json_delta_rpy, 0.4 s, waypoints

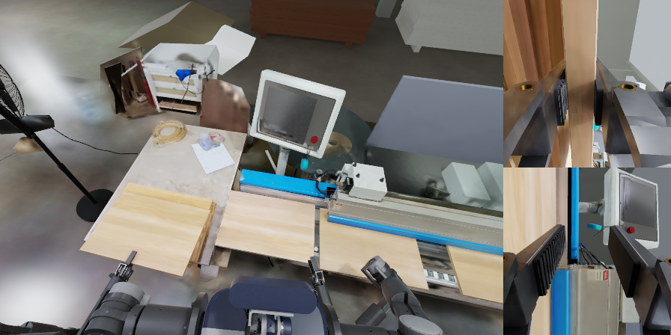R 338 -230 156, 97 24 1, -1 0 100, 39. L 293 587 148, 99 -15 -8, 8 1 100, 15. Camera -54 42 1288, 63 3 -78, 8 -100 2

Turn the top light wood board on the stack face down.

{"right": {"position": {"x": 2.3, "y": 0.2, "z": 2.6}, "rotation": {"roll": -0.2, "pitch": 0.1, "yaw": 0.0}, "grip": 0.54}, "left": {"position": {"x": 35.8, "y": 6.8, "z": 78.5}, "rotation": {"roll": 3.1, "pitch": 12.9, "yaw": -23.5}, "grip": 0.00}}
